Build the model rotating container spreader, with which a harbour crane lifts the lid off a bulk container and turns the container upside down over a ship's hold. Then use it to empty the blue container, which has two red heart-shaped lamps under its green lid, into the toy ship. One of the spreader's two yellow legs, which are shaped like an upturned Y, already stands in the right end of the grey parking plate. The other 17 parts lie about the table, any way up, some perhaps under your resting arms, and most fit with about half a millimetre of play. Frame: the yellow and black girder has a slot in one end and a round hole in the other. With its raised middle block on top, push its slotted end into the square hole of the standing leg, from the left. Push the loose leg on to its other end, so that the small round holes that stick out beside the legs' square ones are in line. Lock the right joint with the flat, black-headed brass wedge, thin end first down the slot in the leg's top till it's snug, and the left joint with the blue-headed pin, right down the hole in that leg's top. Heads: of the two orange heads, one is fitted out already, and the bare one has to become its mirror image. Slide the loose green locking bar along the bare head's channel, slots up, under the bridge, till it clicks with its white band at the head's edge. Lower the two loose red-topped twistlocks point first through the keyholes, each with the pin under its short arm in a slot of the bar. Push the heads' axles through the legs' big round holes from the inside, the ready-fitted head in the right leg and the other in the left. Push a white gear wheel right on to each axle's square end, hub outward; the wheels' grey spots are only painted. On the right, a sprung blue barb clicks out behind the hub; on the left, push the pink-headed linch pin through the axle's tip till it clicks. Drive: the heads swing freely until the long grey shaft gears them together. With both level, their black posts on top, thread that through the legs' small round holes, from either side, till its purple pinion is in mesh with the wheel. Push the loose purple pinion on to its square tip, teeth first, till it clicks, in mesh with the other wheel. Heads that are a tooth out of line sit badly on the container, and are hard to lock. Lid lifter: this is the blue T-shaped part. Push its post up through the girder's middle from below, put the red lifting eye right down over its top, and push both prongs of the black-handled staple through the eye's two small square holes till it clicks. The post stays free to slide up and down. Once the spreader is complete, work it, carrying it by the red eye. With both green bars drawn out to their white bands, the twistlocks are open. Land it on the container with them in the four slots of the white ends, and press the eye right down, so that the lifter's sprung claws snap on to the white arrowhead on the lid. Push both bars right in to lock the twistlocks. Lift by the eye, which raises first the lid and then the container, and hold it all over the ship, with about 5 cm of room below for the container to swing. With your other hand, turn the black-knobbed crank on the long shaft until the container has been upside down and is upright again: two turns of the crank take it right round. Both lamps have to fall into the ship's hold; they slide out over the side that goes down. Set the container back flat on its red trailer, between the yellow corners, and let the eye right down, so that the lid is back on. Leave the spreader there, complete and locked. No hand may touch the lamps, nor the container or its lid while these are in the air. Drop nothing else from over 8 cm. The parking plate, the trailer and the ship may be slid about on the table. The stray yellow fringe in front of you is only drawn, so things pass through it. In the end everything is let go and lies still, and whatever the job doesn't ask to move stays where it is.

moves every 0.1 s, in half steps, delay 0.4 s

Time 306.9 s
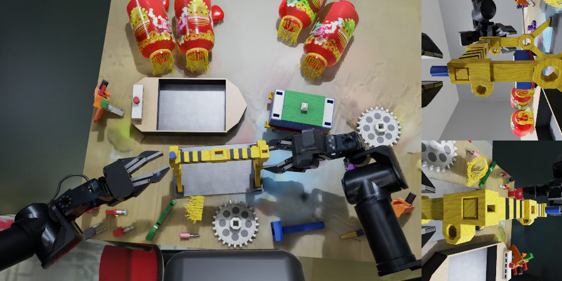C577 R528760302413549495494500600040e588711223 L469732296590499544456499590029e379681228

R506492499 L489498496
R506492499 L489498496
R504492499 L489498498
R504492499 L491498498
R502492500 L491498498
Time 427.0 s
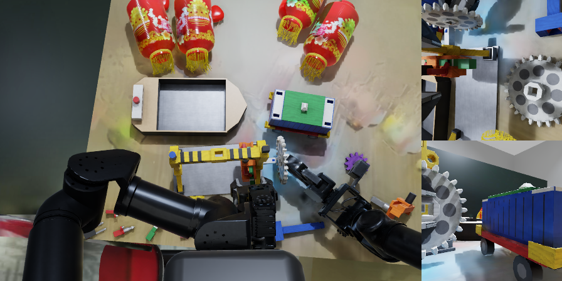C577 R544769303425499566501600502030e608695231 L518752286496587548400500491055e437692269

hold
hold
hold
L496518509500502498500
L493532518501502494500
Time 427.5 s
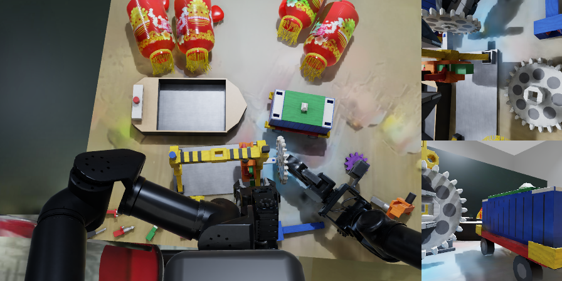C577 R544769303425499566501600502030e608695231 L520753286497586550400500493055e439692269

L487532517
L492526512
L498522511
L497518507
L498514502
L500514502
L501514504
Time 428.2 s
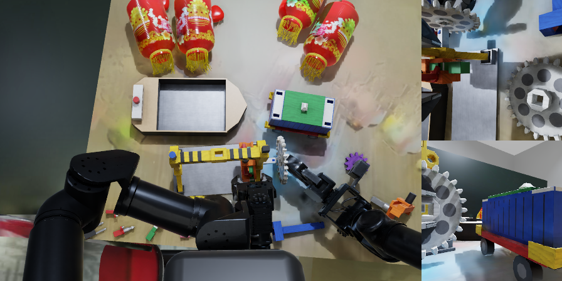C577 R544769303425499566501600502030e608695231 L519758289500586551400503494055e437692269

L498512502
L498508500e496512489
L498510500e498514488
L497512505
L499508506
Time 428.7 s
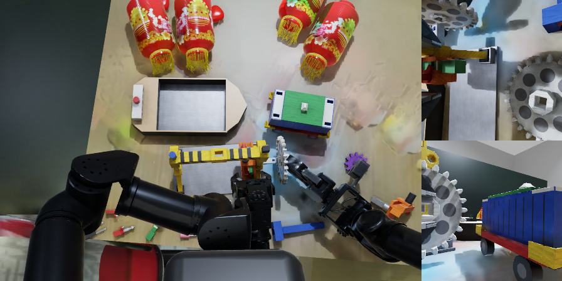C577 R544769303425500566501600502030e608695231 L519762291500586551400503494055e437693268

L498504502500498500460
L500502500500500500460
L500500498500500500460
L500500500500500500465
L500500500500500500465
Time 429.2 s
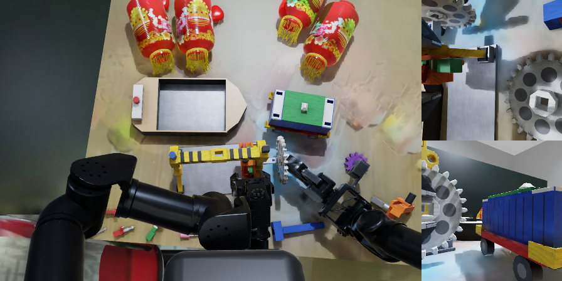C577 R544769303425500566501600502030e608695231 L519764292499586551400503494049e437694267

L500500500500500500465
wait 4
R498498500
R494496499
R494496499
R496498499
R498498500
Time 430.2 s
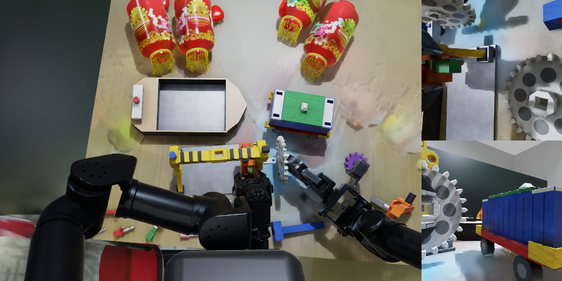C577 R544769303425499566501600502030e608695231 L519764292499586551400503494036e437695267

R498498500
R498498502
R498500502
R498500500
R496500501
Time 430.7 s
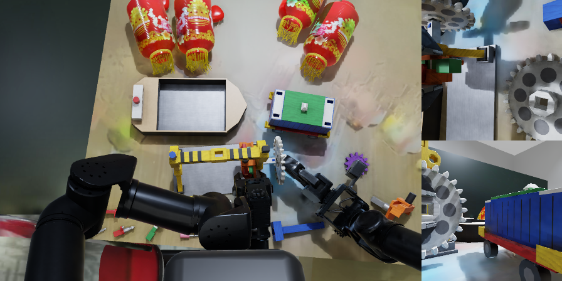C577 R542769303425499566501600502030e608695231 L519764292499586551400503494036e437695267

R494500501
R494498501
R492498500
R494500499
R496500499
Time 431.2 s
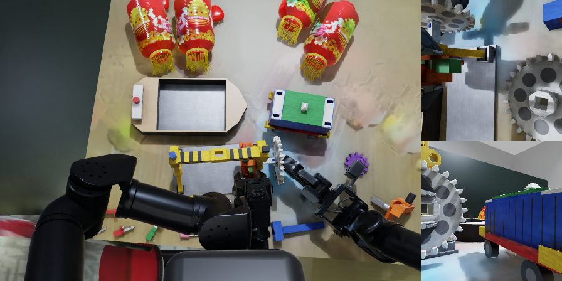C577 R541769303425500566501600502030e608695231 L519764292499586551400503494036e437695267

R494500499
R494500499
hold
hold
hold
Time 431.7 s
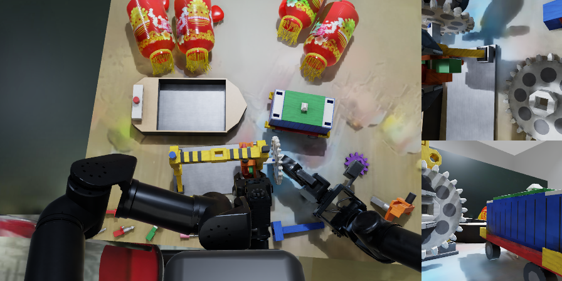C577 R540769303425499566501600502030e607695231 L519764292499586551400503494036e437695267

hold
R496502501
R496502501500498498490
R496502501
R496500501
R494500499
R494500499
R494500499
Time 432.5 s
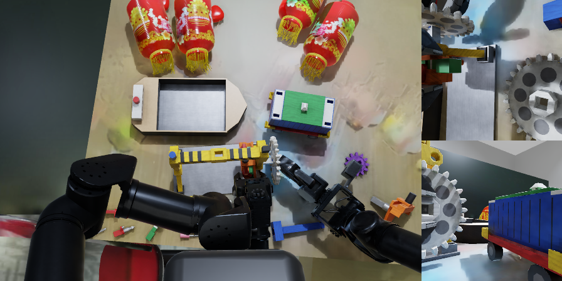C577 R539769303425500566501600502030e607695231 L519764292499586551400503494036e437695267

R494502499
R494502499
hold
hold
hold
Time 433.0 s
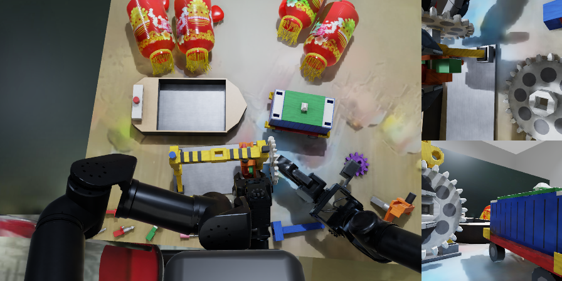C577 R538769303425500566502600502030e607695231 L519764292499586551400503494036e437695267

hold
R498500500
R496500501
R494500499
R492502500
R490502500
R492500500
R494500499
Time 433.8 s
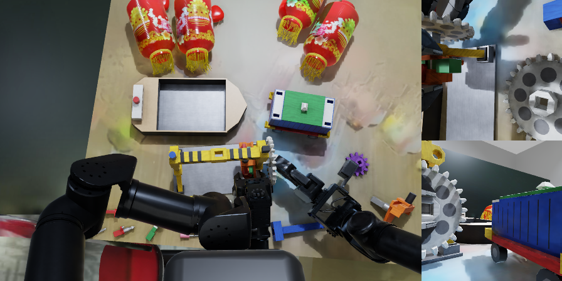C577 R537769303425500566502600502030e607696231 L519764292499586551400503494036e437695267

R494500499
R494500499
R494500499
R494500499
R494500499
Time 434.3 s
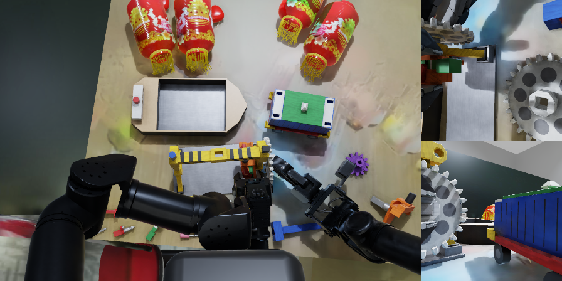C577 R535769302425500566502600502030e606696231 L519764292499586551400503494036e437695267

R494500499
R494500499
R494500499
R498500500
R498500500
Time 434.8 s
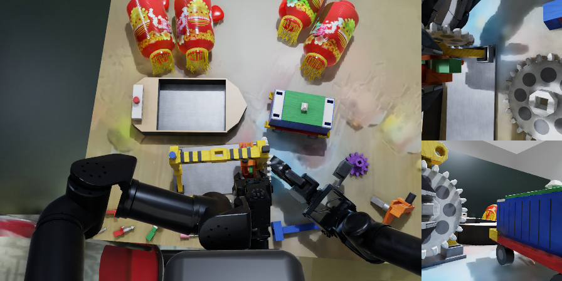C577 R533769302425500566502600502030e606697231 L519764292499586551400503494036e437695267

R494500499
R494500499
R496500499
R496500501
R496500501
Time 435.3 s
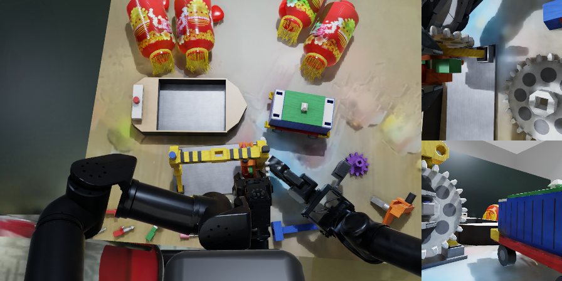C577 R532769302425500566502600502030e605697231 L519764292499586551400503494036e437695267

R496500499
R496500499
R496500501
R496500501
R496500499
R496500499
R496500501
R496500501
R496500499
R496500499
R498500500 L498500500
R500500500 L496500501
R500500500500500500516 L496500501500500500514
R500500500500500500516 L498500500500500500511
R500500500500500500514 L498500500500500500509
R502498500500500500505
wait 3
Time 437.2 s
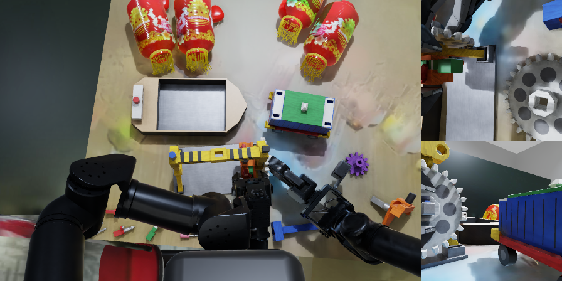C577 R532769302425500566502600502042e605697231 L519764292500586551400503494045e437695267

L497490496
L498478492
L501482496
R506500497 L502480498
R509500492 L499476494
R512500489 L501472494
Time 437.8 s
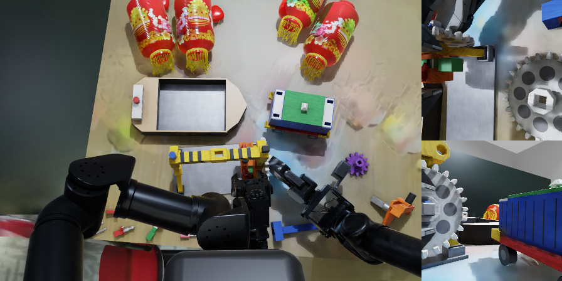C577 R532769302425501566502600502044e606697231 L518763291499586550400503494045e436694267

R510500490 L501474496
R514500489 L501476496
R514500487 L499478496
R516502487 L499480496
R514502487 L500482498
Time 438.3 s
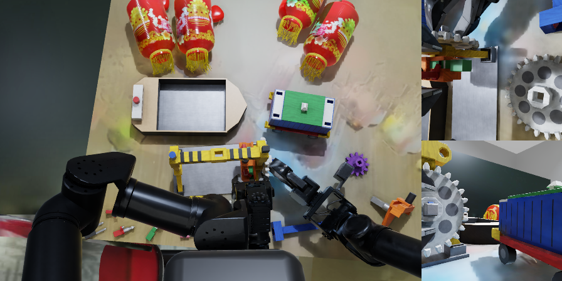C577 R534769301425500566502600502044e607696230 L519757289500586550400503494045e436693268

R512502488 L500484498
R510502488 L500486498
R506502491 L500488498
R507500493 L500492500
R507500493 L500496502
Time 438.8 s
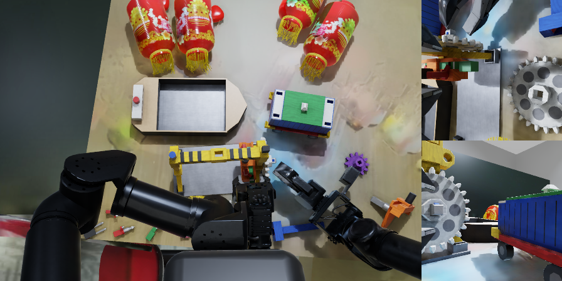C577 R537769298425500566502600502044e608695228 L519753288500586550400503494045e435692269

R509502492
R506502491
R507502493
R505502493
R505500493
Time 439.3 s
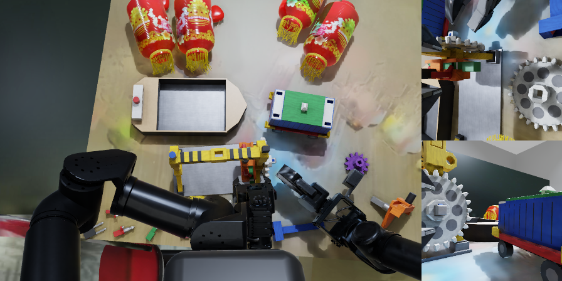C577 R539769296425500566502600502044e609694227 L519751287500586550400503494045e435692269

R505500493
R505502493
R503502493
R503502493
R505502495
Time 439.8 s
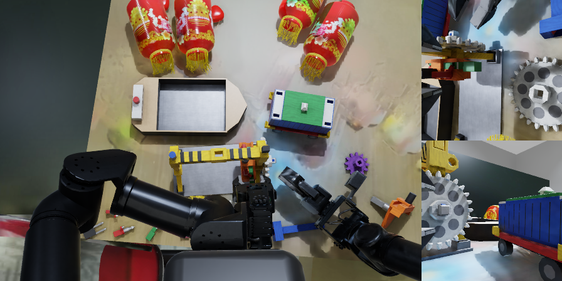C577 R541769295425500566502600502044e610694227 L519751287500586551400503494045e435692269

R505500495
R505500495
R505502493
R503502493
R501502496
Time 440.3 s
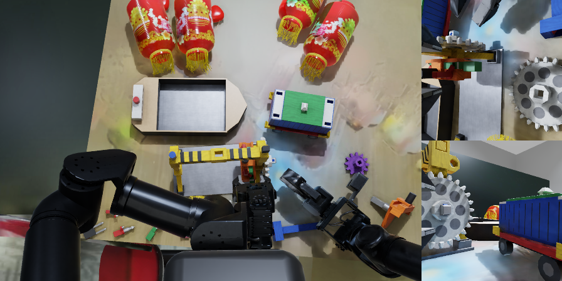C577 R542769294425500566502600502044e611693226 L518751287500586551400503494045e435692269

hold
hold
hold
R499502496e502500498
R497504493499500494500e504498489
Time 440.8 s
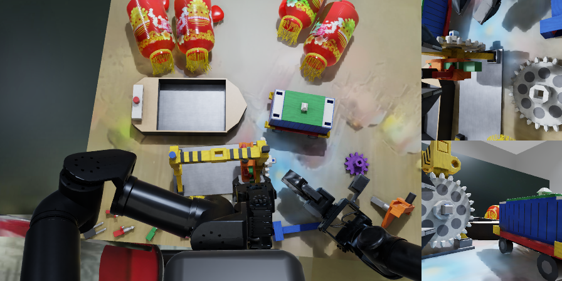C577 R543769293425500566502600502044e611693226 L519751287500586551400503494045e435692269

R493506485498498488500e510496476
R492504479497498484500e514492467
R497506476496498478500e518488458
R502502477497498472500e521482451
R513496483500500467500e524476446
R522488490503502463500e526472446
R532480496506504458500e527464448
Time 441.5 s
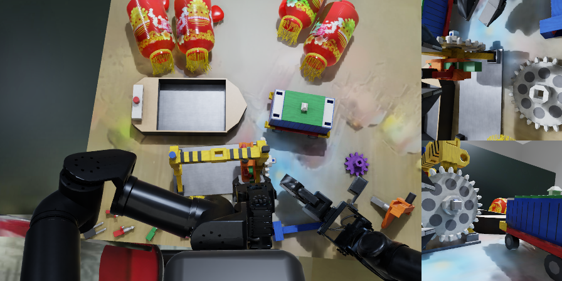C577 R541770290424509564512599500044e613692221 L519751287500586551400503494045e435692269

R540470505510504455500e527460452
R545460510514504455500e527456458
R548450517516506454500e524454465
R545442520516506458500e523454471
R537436521517506462500e520458478
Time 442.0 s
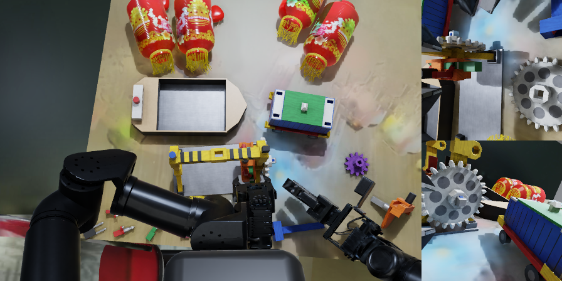C577 R545768288431533565546589503044e619685209 L519751287500586551400503494045e435692269

R530438521516506468500e515462485
R522444518513504475500e512468489
R517456513511502482500e509476494
R507472507506502489500e506486497
R504490501e502494500
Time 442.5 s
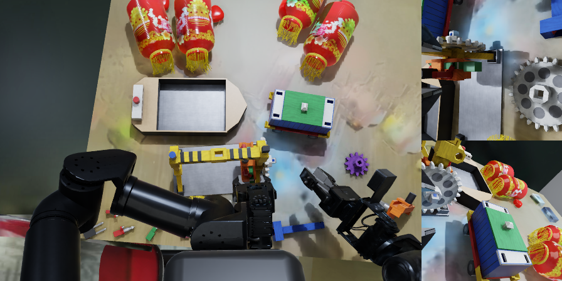C577 R556755294451546574577563512044e624675202 L519751287500586551400503494045e435692269

hold
hold
hold
hold
R502504502e497504496
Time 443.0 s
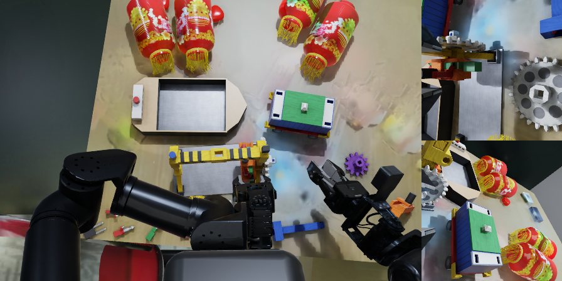C577 R558747296457547577584553514044e626671201 L519751287500586551400503494045e435692269

R510516498499504494500e494514489
R519534492497510486500e486524478
R530550486496518478500e480534469
R539562478493522473500e472542461
R545572471492526469500e463548454
R556572465491530465500e455552448
R563572455488534461500e449552445
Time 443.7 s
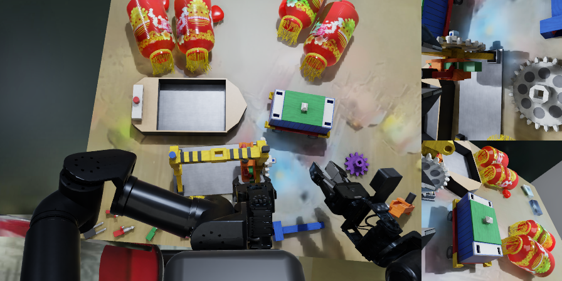C577 R562751296465550579588546510044e624674198 L519751287500586551400503494045e435692269

R569566446490538459500e440550442
R571558435490540457500e434548444
R567550424487540456500e430542444
R562536419487540456500e429538449
R555524416488538460500e430532453
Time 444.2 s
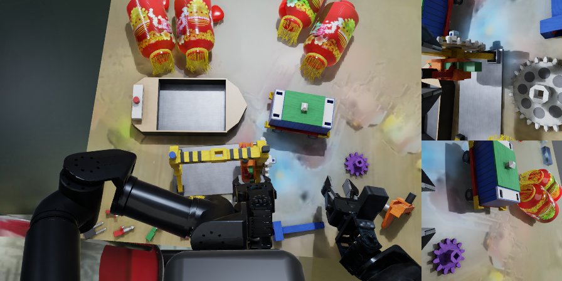C577 R574766289500560580597518487044e616684188 L519751287500586551400503494045e435692269

R545514418488536461500e435524460
R534506422489532465500e441520467
R522500435493524473500e450514473
R514498448494518481500e461508479
R508500468495512487500e475506488
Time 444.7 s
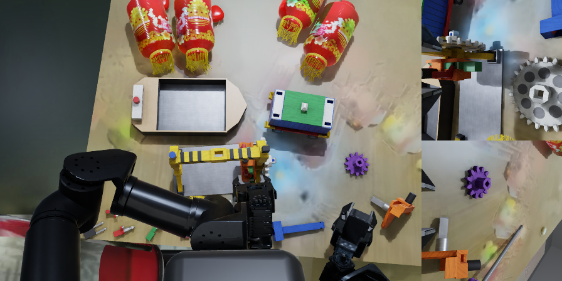C577 R592776271551556566586476454044e599694175 L519751287500586551400503494045e435692269

R502502487497504494500e489504496
hold
hold
hold
hold
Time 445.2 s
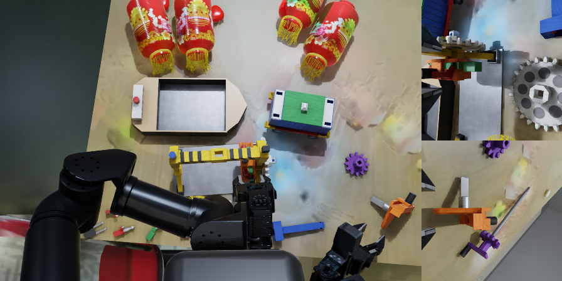C577 R599775256575544550567454441044e588697169 L519751287500586551400503494045e435692269

R509506506500500500484
R519510513500500500484
R523512514502502500489
R523510516
R523512516
R523512516e491510506
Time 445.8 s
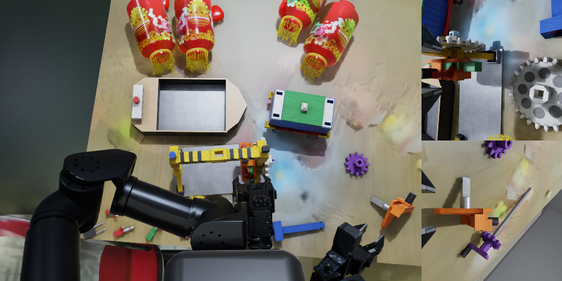C577 R599776257574545550567454442036e588698169 L519751287500586551400503494045e435692269

R523512516e493510507
R523514514
R517508513
R519506513
R521510514
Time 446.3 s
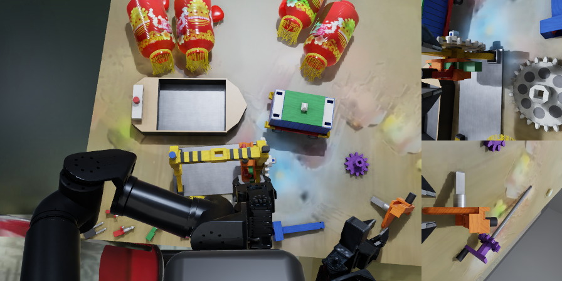C577 R605779260575544550567454441030e588699171 L519751287500586551400503494045e435692269

R519508513
R512504510
R509504506
R509504506
R510504508
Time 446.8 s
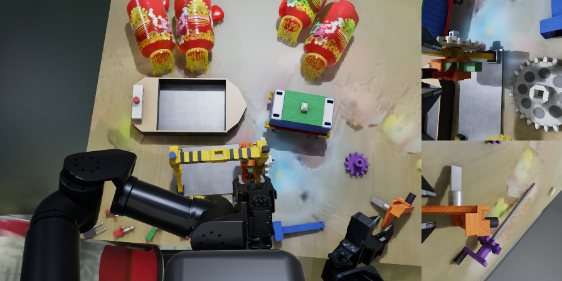C577 R609782263575544549566454441030e588701174 L519751287500586551400503494045e435692269

R505502507500500500470
R503500504500500500470
R502500502500500500481
R502500502500500500491
R500500502500500500491
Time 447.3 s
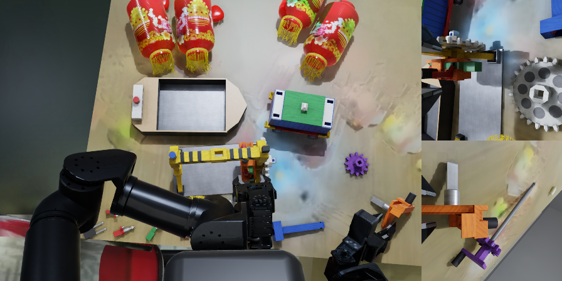C577 R611783264575544549566454441024e588702175 L519751287500586551400503494045e435692269

R500500502500500500491
R502490502
R502480502
R502472500
R502470498
R502468498
R502476500
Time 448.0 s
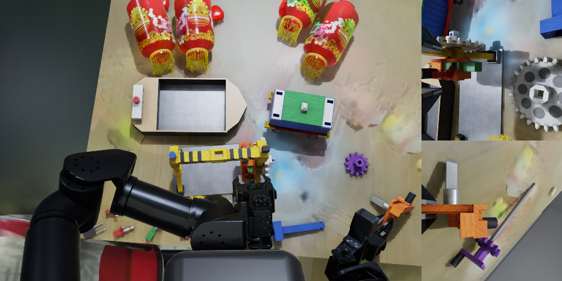C577 R611782265575545549567454441010e589701175 L519751287500586551400503494045e435692269

R502476500
R502472500
R502468500
R502476500
R502488498
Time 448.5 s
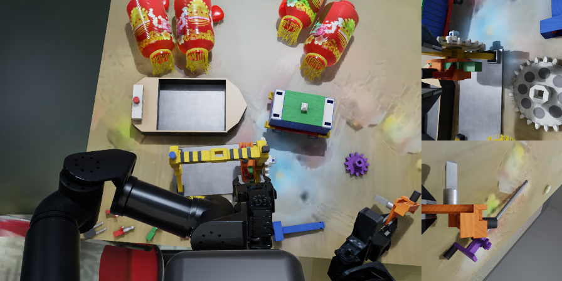C577 R611776265575545550567454441010e592698173 L519751287500586551400503494045e435692269

R502496500
hold
hold
hold
L477502498497498496488
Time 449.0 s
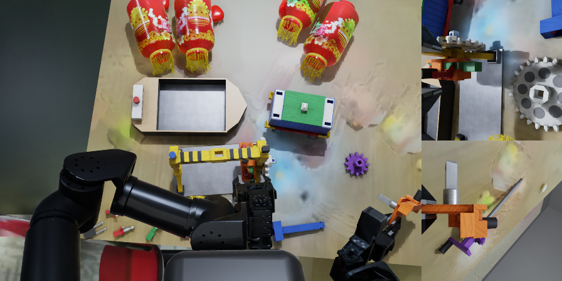C577 R611771265575544550567454441010e593696171 L519751287500586551400503494045e435692269

L455502497495496493488
L435508490489490484492
L429510483483486475500
L451508487489490484500
L457506488489490484500
L454508482485486474500
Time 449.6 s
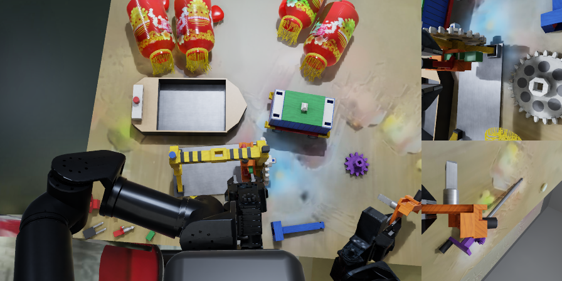C577 R611771264575544549566454441010e594696171 L513751287503587549401507492035e428691268

L435512482481480473500
L441512479481482475500
L447510480481480475500
L449510479481478475500
L450510481483478475500
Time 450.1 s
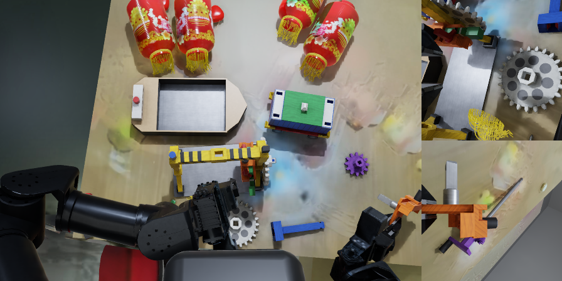C577 R612771264575544549566454441010e594696171 L500753284516591538406526479034e409690259

L451510481483476477500
L451510481482474479500
L455510480482476479500
L456510482482474479500
L458508482482474481500
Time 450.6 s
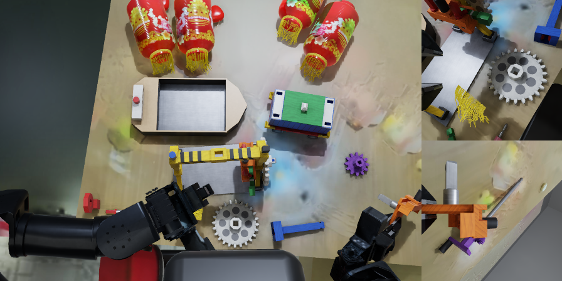C577 R612771265575544549566454441010e594696171 L489755279532590528420542458034e391686246

L458508482484472483500
L460510481484472483500
L459512479482472483500
L462510481483472485500
L462508481483470487500
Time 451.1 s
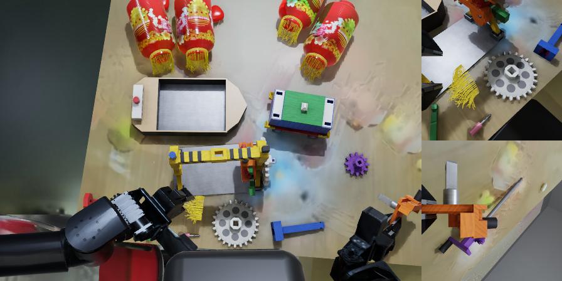C577 R612771265575544549566454441010e594696171 L479757275544587523441547434034e381679235

L464508481483470487500
L464510483484470489500
L466510482484468489500
L466510480484468491500
L466510480484468493500
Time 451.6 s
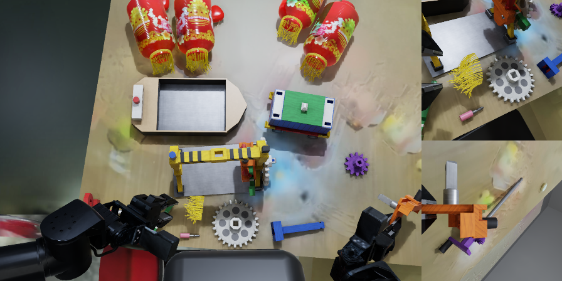C577 R612771265575544549566454441010e594696171 L470759271550583522468542415034e375672227

L468510482484468493500
L468510482483468495500
L470510481483468497500
L470510481485468497500
L472510481485466499500
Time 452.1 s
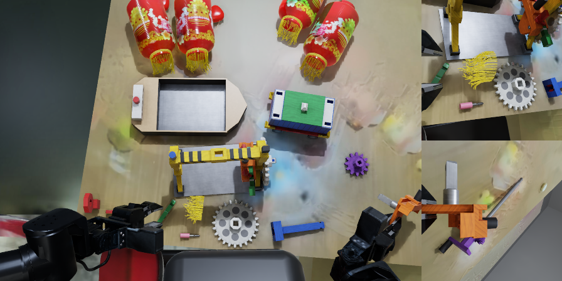C577 R612771265575544549566454441010e594696171 L462762266551582525498531405034e372667222

L472510481484466501500
L478508482484468501500
L476510482484468501500
L478510482484468503500
L478510482485468507500
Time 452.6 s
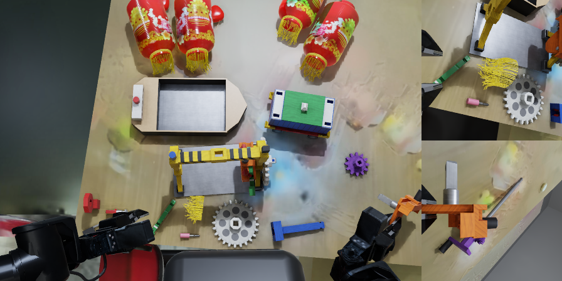C577 R612771265575544549566454441010e594696171 L454764262546584528528516406034e370664220

L482508483485468507500
L488508482485468507500
L493510483485468509500
L497510482483470509500
L505510485486472511500
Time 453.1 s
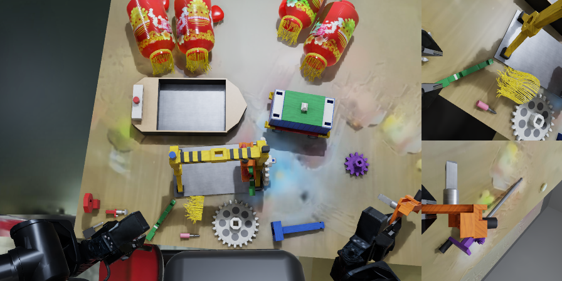C577 R612771265575544549566454441010e594696171 L449767258534590528555505417034e370664220

L510508490490476510500e516544501
L513504493493486503500e511532496
L511504492494490503500
L509504494496494503500
L513502493496496501500
